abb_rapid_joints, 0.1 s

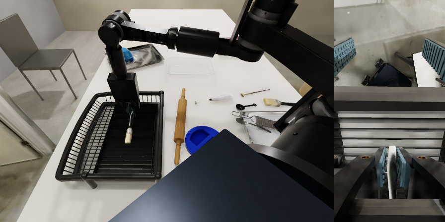R joints 6 72 -59 88 94 80, 565 -220 93, 8 -7 -99, -63 -78 0, 13. L joints -56 1 -107 78 -126 119, 357 495 339, 33 2 -94, 61 -77 20, 84. Torso joints 135. Base. Head -39 46. Camera 95 -37 606, 54 -44 -72, -63 -78 0
T_ROB_R: MoveAbsJ [6.1,71.7,-59.3,88.2,93.7,79.7], vmax, fine, tool0;
T_ROB_R: g_MoveTo 13.1;
T_ROB_L: MoveAbsJ [-56.4,0.6,-107.5,77.9,-125.5,118.7], vmax, fine, tool0;
T_ROB_L: g_MoveTo 84.4;
Set_torso [135.0];
Set_base [0.0,0.0,0.0];
Set_head [-38.9,46.0];

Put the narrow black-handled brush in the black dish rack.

T_ROB_R: MoveAbsJ [4.8,71.5,-59.7,87.4,92.8,79.9], vmax, fine, tool0;
T_ROB_R: g_MoveTo 0.0;
Set_head [-38.8,46.0];
